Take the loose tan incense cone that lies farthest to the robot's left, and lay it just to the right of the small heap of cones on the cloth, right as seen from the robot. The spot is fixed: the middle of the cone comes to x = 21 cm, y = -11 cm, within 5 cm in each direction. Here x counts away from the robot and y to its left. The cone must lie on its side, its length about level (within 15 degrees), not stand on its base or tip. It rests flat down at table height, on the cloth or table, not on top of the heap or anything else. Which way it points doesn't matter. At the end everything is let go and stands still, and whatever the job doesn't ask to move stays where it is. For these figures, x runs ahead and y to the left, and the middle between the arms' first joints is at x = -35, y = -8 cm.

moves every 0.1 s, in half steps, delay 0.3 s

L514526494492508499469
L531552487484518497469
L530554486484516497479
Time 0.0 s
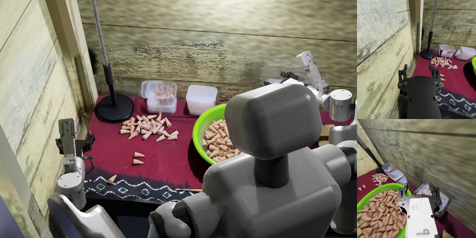C548 R578753525441527576580502560070e618779409 L424752461483527595598500518070e481778352

L527556488485516500495
L535562488484520499500
L529558488484516499500
L528556490483516501500
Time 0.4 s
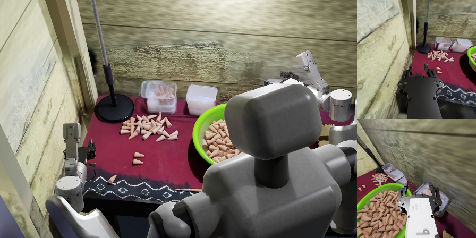C548 R578753525441527576580502560070e618779409 L429760459493535593600500508040e478776347

L533564490481520500500
L526556490483516501500
L526558491485516501500
L528560492485518501500
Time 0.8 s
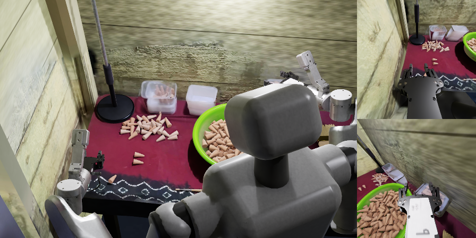C548 R578753525441527576580502560070e618779409 L435772457504546589600500495039e475774341

L523558493485516501500
L514534496491510501500
L511528499491508501500
L508530501491508501500
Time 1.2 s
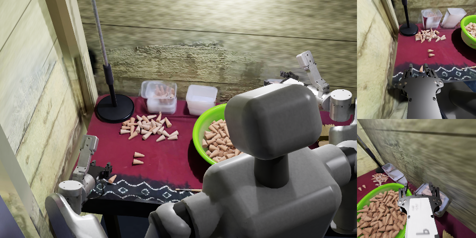C548 R578753525441527576580502560070e618779409 L441783456514555582599500483039e471771338

L508528502493508502500
L508524502495506503500
L506520502496506501500
L504516501496506501500e480488498
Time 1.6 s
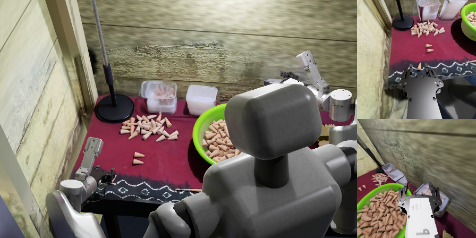C548 R578753525441527576580502560070e618779409 L443789456518560578597500478039e468769338

L503514503496504501500e480488496
L504514501495504503500
L506514502497504501500
L504510501497504501500
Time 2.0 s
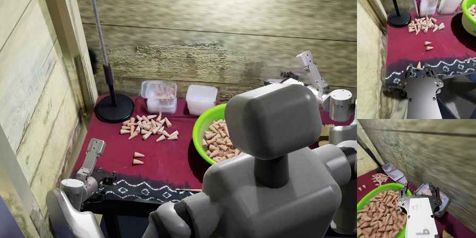C548 R578753525441527576580502560070e618779409 L444793456520563575597500474039e465768338

L502506501
hold
hold
hold
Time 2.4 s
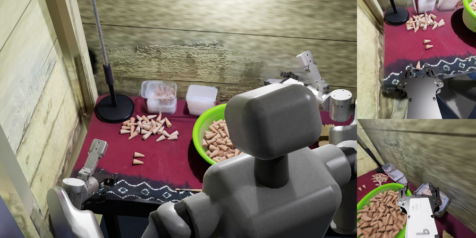C548 R578753525441527576580502560070e618779409 L444795456522564574596500472039e463767338

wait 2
L503516505500502500500
L504528508500504500500
L505530510501506498500
L502518507
L501514503
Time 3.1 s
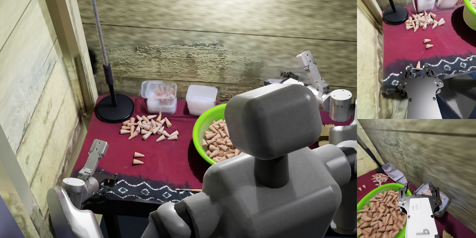C548 R578753525441527576580502560070e618779409 L445797457523565573595500470039e463767338

L503514503
L503516503500502500500
L501514503
L501514503
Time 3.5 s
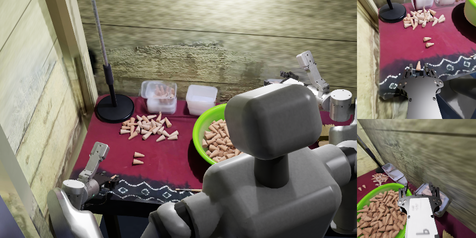C548 R578753525441527576580502560070e618779409 L445801458525564573595500468039e463768340

L502514501500502500500
L502512501e494496498
L501506503
hold
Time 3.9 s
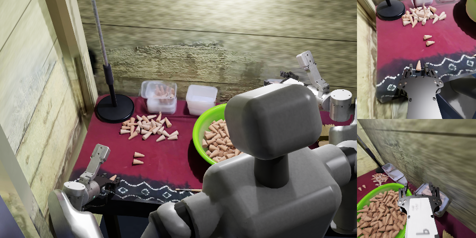C548 R578753525441527576580502560070e618779409 L445804458525564572594500467039e463768340

hold
hold
hold
L500500500500500500461
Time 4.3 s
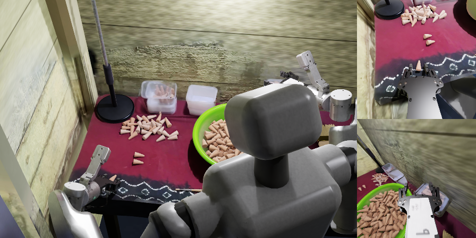C548 R578753525441527576580502560070e618779409 L445805458526564572594500466039e462767340

L500500500500500500461
L500500500500500500474
L500500500500500500487
L500500500500500500487
L500500500500500500487
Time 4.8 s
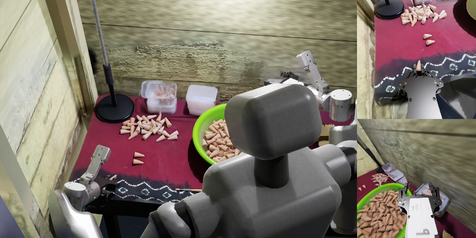C548 R578753525441527576580502560070e618779409 L445805458526564572594500466015e462767340

L502478501
L503458503
L508442513
L515442519
L512462514
L506486506
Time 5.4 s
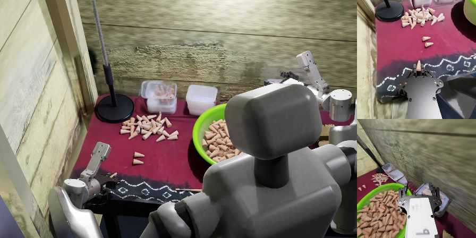C548 R578753525441527576580502560070e618779409 L446800459526565571594499467015e461767340

hold
hold
hold
L522496522500508500490
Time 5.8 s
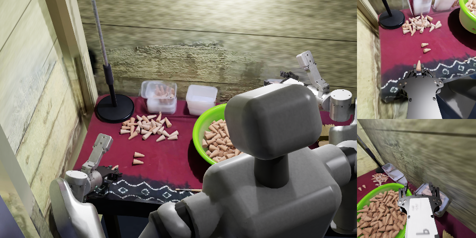C548 R578753525441527576580502560070e618779409 L448795461526565572594500467015e460767342

L543496543500514500490
L551494552502516501490
L533496534502510501490
L535496536500510500490
L544498546500514500490
L552494554500518500490
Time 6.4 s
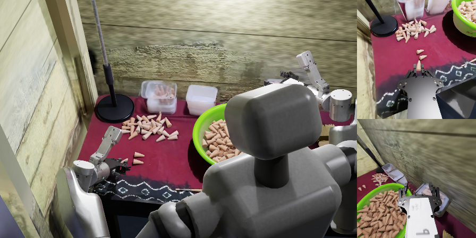C548 R578753525441527576580502560070e618779409 L455794468532564570591500459015e457767349

L533496536500512500490
L534494538502510501490
L544498546500512500490
L554494553500516500490e487488559
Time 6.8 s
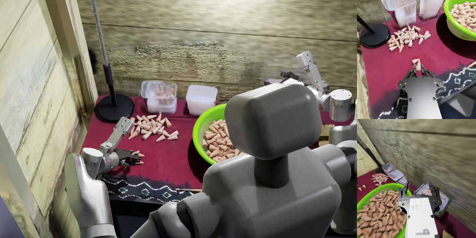C548 R578753525441527576580502560070e618779409 L464794476538565566587500450015e456767358

L535494536502512501490e486486537
L533496536502512501490
L540500544500512500490
L554496555500516500490
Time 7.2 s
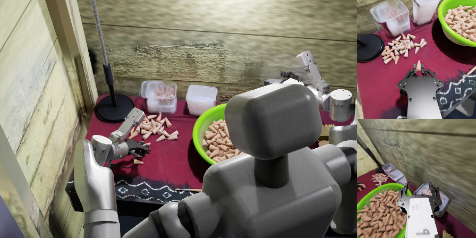C548 R578753525441527576580502560070e618779409 L473793485544564562582499443015e455766368

L536496537500512500490
L535496536502510501490
L542498545501512503490e499480554
L556496554500516500490e503474568
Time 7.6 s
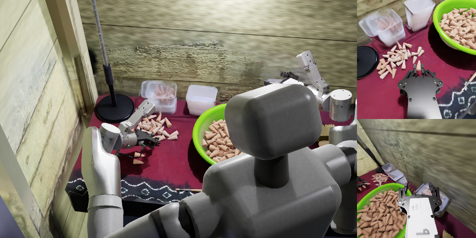C548 R578753525441527576580502560070e618779409 L481793493550564558576499435015e455765378

L532496538500512500490
L535498536500512500490
L544502546500514500490
L556500554500516500490
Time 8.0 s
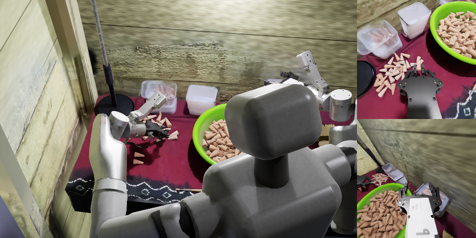C548 R578753525441527576580502560070e618779409 L489792501555564554570500429015e456761389

L535500534500510500490
L533508534500510500490
L538520539500512500490e518468554
L543518541500514500490e523462558
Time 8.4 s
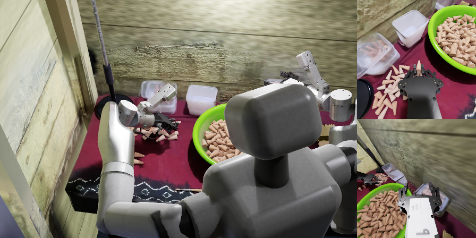C548 R578753525441527576580502560070e618779409 L498793510560564548563500422015e459757400

L529516534499512502490
L519520519
L510526509
L503528503
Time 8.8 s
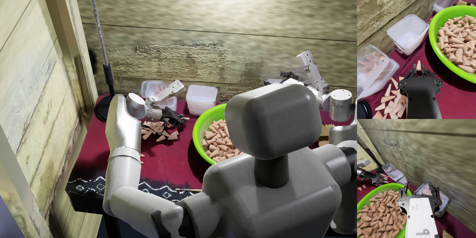C548 R578753525441527576580502560070e618779409 L505796517564564543556500417015e463752409

L503522503
L504516501
L504514501e494492504
L504514501e494490504
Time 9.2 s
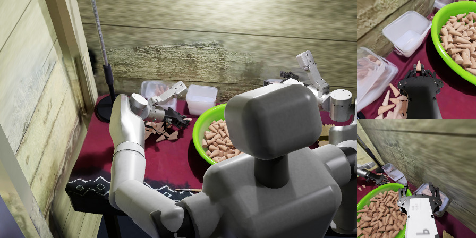C548 R578753525441527576580502560070e618779409 L507801519564564542555499416015e467750413

L496518501
L499514502
L503508503
hold
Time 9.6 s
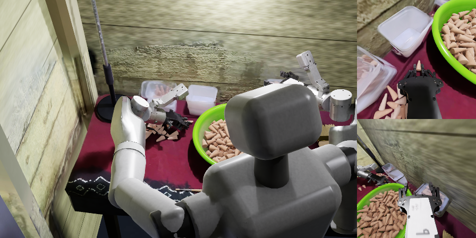C548 R578753525441527576580502560070e618779409 L508803519564564542555499416015e467749414

hold
hold
hold
L500500500502502501517
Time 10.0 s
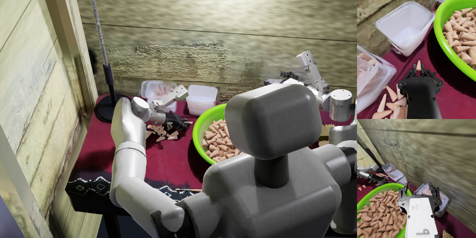C548 R578753525441527576580502560070e618779409 L508805520564564542555499416015e467749414

L500500500502502501517
L500500500499500502514
hold
hold
hold
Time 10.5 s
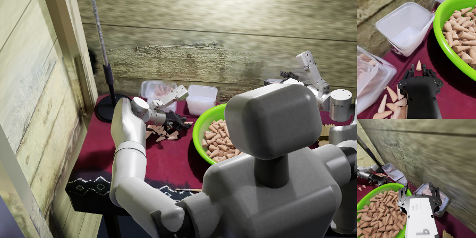C548 R578753525441527576580502560070e618779409 L508805520565564542554500416029e467749414

hold
L495476496
L492452493
L471426485
L457408476
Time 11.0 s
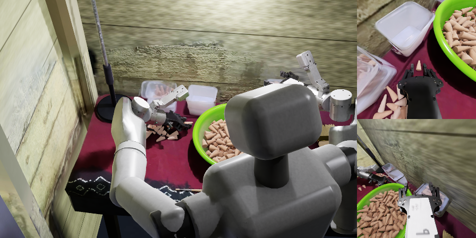C548 R578753525441527576580502560070e618779409 L508804520564565541554500416030e466749414

L466440487
L488478498
hold
hold
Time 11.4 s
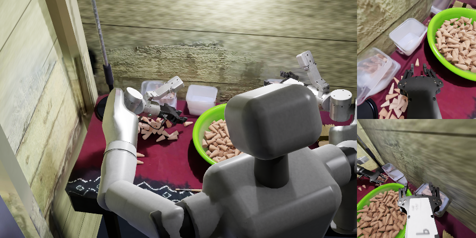C548 R578753525441527576580502560070e618779409 L502791516564565541554500416030e460748410

hold
hold
hold
hold
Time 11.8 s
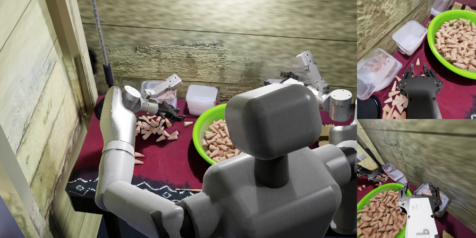C548 R578753525441527576580502560070e618779409 L502789516564565542554500416030e459747410

hold
hold
hold
hold
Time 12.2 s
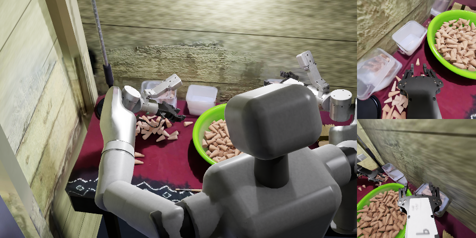C548 R578753525441527576580502560070e618779409 L502789516564565541554500416030e459747410

hold
hold
hold
hold
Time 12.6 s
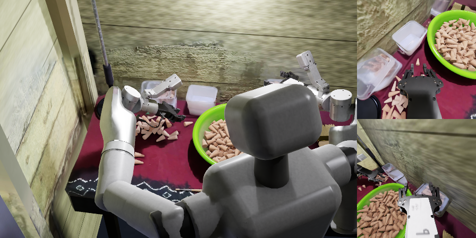C548 R578753525441527576580502560070e618779409 L502789516564565542554500416030e459747410

done
